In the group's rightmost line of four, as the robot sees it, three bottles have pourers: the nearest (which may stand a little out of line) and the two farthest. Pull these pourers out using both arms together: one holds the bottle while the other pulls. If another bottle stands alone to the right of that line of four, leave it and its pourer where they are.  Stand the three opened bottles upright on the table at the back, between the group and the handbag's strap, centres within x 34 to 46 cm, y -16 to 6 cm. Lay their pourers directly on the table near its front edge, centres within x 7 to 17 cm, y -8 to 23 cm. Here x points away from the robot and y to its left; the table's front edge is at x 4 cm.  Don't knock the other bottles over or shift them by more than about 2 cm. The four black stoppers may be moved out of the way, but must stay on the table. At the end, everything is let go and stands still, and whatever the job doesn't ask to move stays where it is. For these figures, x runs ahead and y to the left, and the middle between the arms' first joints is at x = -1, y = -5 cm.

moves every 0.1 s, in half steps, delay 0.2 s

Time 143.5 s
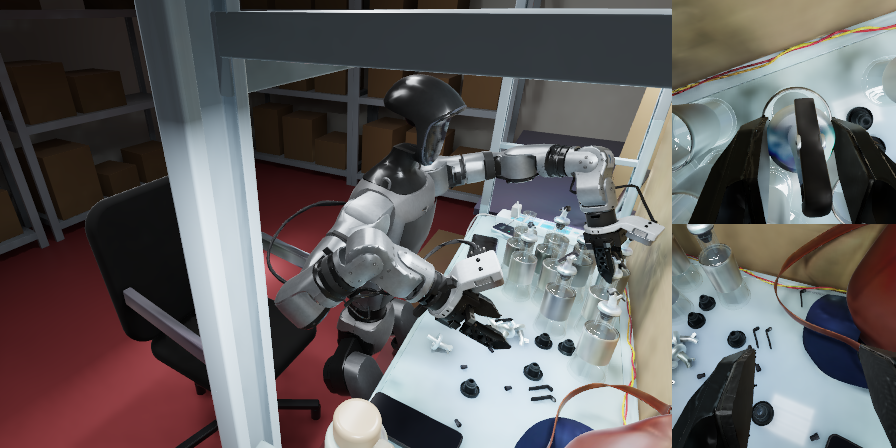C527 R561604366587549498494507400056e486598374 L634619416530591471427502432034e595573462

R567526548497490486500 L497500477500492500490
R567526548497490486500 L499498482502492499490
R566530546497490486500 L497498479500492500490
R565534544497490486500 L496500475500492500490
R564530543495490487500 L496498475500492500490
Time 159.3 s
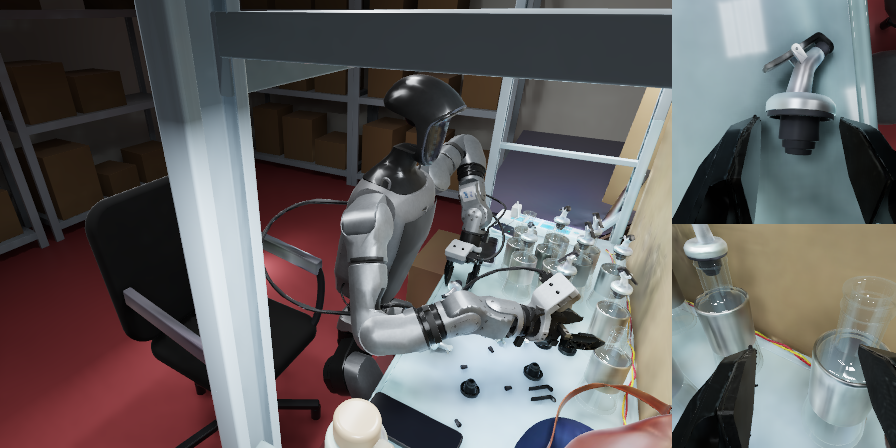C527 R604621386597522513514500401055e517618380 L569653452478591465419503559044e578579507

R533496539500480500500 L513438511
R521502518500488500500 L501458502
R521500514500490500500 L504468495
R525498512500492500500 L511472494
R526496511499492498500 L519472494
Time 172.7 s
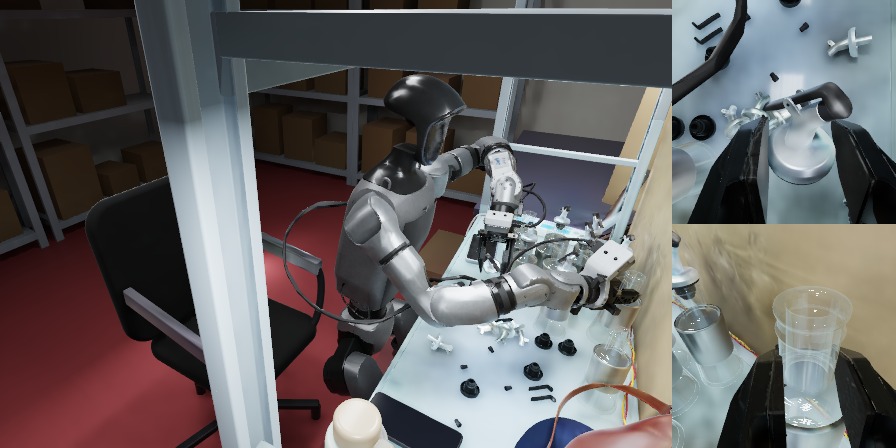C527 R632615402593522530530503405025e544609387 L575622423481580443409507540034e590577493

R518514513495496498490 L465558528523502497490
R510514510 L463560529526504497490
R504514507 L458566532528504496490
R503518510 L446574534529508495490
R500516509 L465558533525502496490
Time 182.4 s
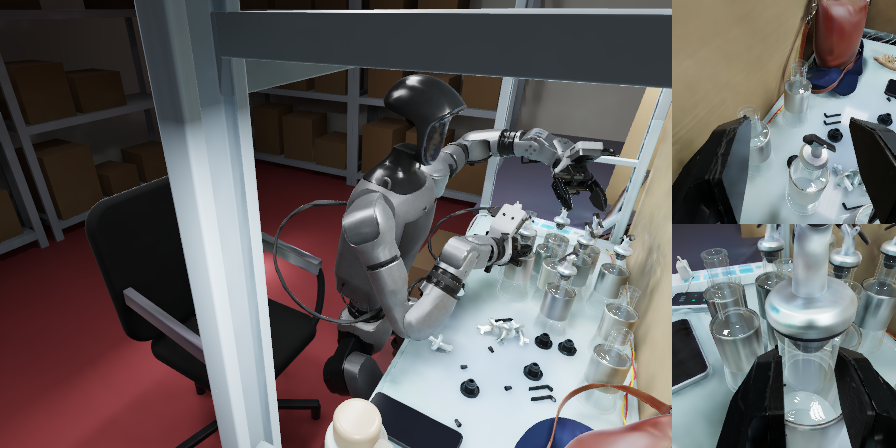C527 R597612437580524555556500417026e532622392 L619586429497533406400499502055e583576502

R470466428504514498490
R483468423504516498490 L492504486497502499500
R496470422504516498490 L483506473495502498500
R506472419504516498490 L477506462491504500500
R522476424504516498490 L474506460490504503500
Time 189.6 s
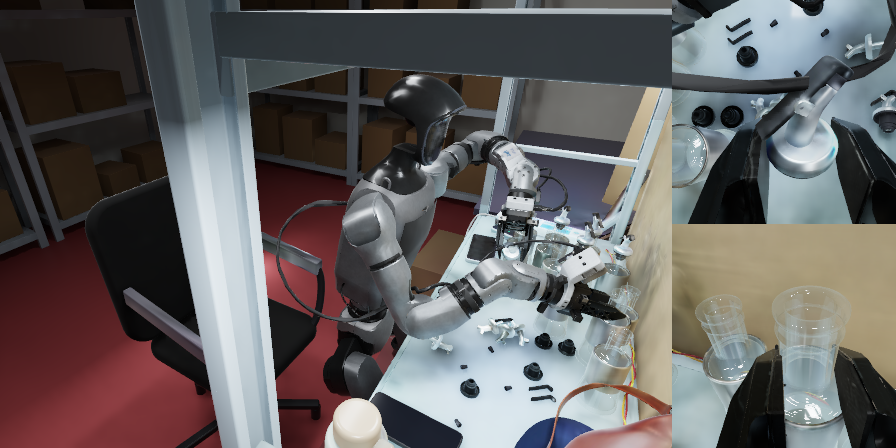C527 R619618391596523486485502401025e535621393 L584617426479578440408506539034e586575498

R502520508495498498490 L469588526531508490490
R502516508495498498490 L470588528531510490490
R503510510496496497490 L468588529532510492490
R501506511496496497490 L469588531532510492490
R501502511496496497521 L468586529523506492490
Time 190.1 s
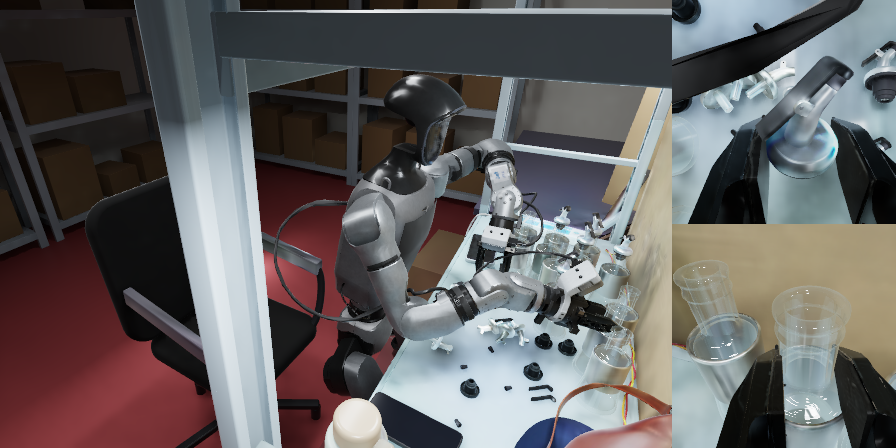C527 R619623390596523485484502401025e533622393 L576635429481589458412503547034e591580492

R500502509496496500521 L462586530516504496490
R500502509496496502517 L469570526511500499490
R499510510496496505500 L481550519506502499490
R499508510496496505500 L493536513
R479490511496496505500 L496524509502502499514
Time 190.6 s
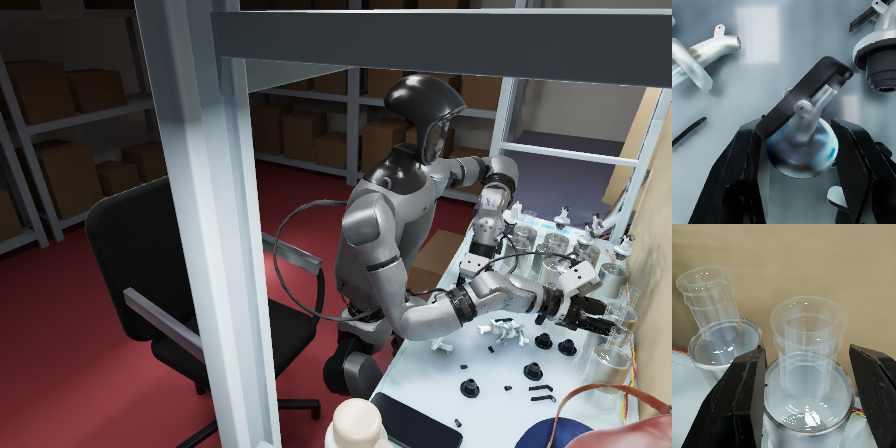C527 R619622391597520485485502401045e533622393 L570650433483593468413500549034e595587485

R458472514496498505500 L497516506502504499510
R449450514 L495510507503504501508
R449444512 L494510510
R455442509 L501476518
R459438509 L511442524
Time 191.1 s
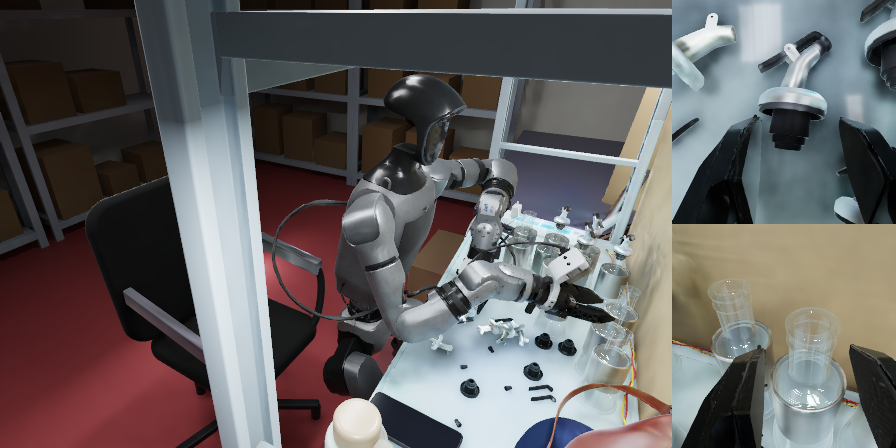C527 R612614393597521486486500401045e532622393 L571652433483593467413502549044e594587486

R476456506 L510436522
R489482506 L497454515
R496502502 L493472513
L500480512
R500500504 L500484512
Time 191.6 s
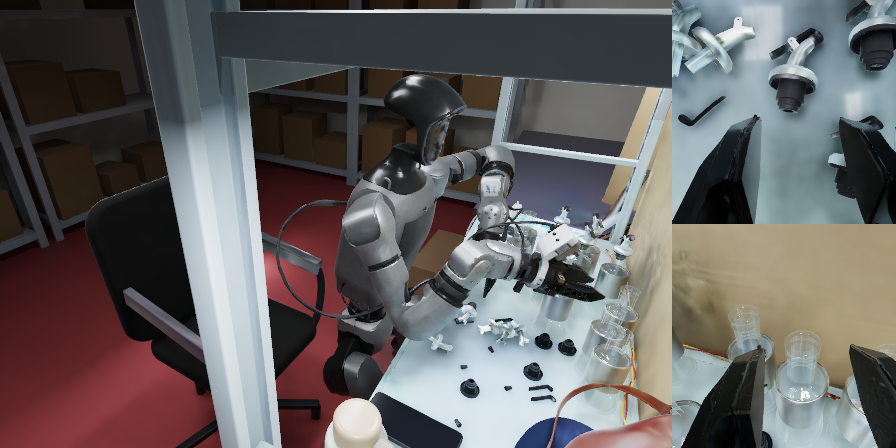C527 R607606393597522486485500401045e534621393 L573641435483593467413502550044e592581490

R500502504 L500486509
L499486507
L502488508
L502488508
L501494506
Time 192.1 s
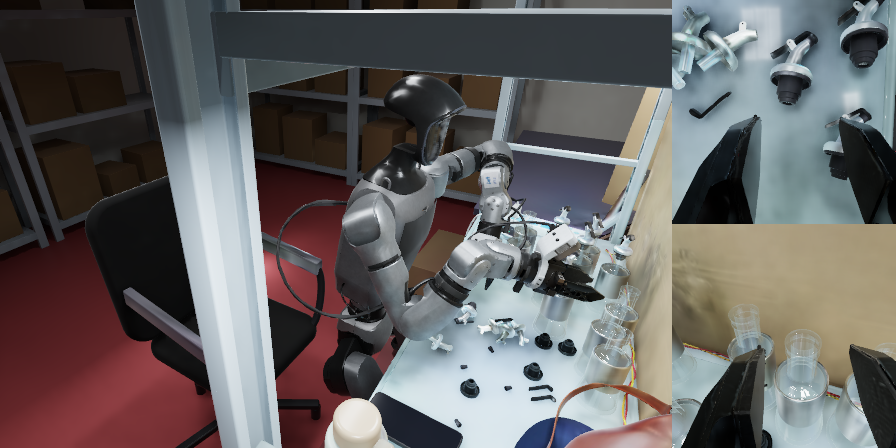C527 R607606394597522486486500401045e534621393 L574637436483593468413501550044e591578492

L498500505
L499504507
L498504505
L500504504
L500504504
L498504505
L498502505
L499502503
hold
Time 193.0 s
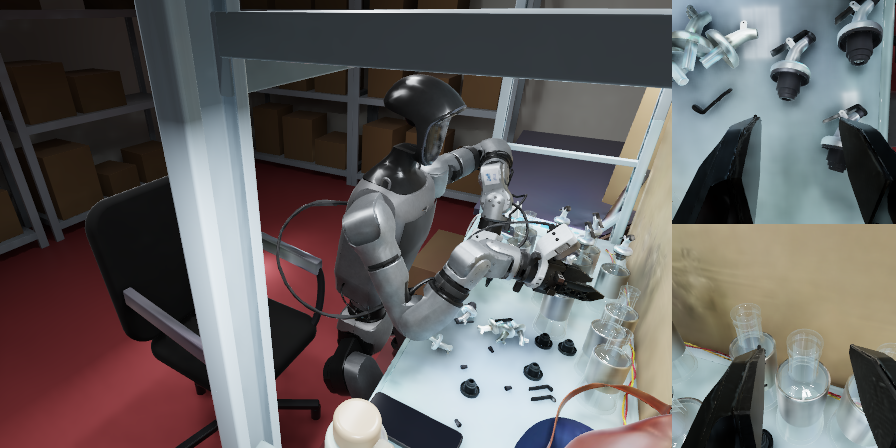C527 R607606394597522486486500401045e534621393 L574636436482593468413501550044e591577492

hold
hold
hold
hold
hold
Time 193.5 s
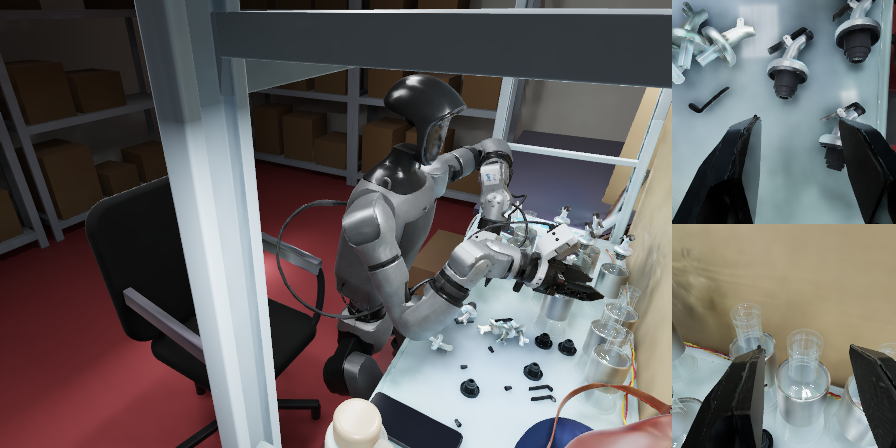C527 R607606394597522486486500401045e534621393 L574636437482593469413500550044e591577492

hold
hold
hold
hold
hold
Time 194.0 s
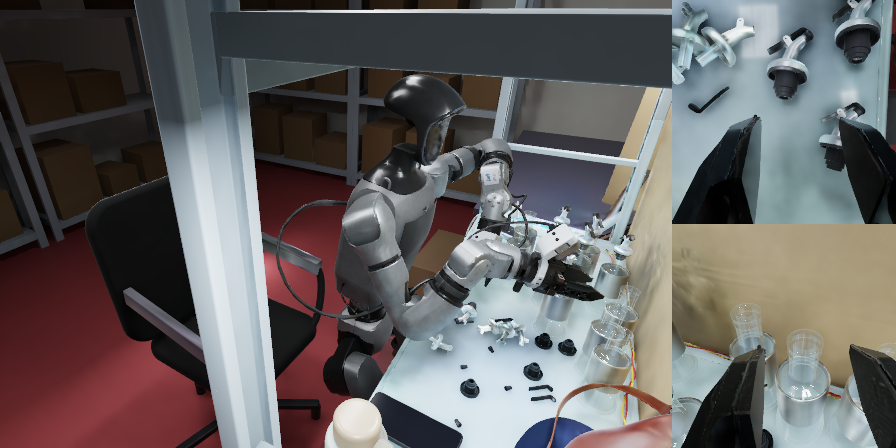C527 R607606394597522486486500401045e534621393 L574636437482593469413500550044e591577492

hold
hold
hold
hold
hold
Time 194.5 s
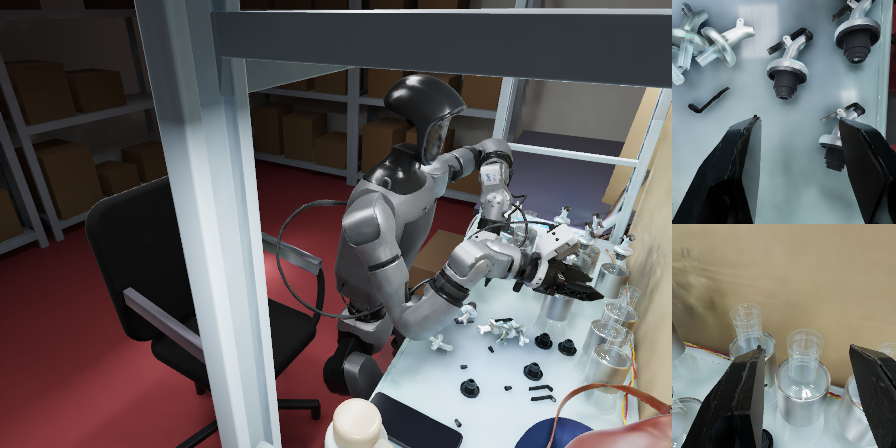C527 R607606394597522486486500401045e534621393 L574636437482593469413500550044e591577492

done
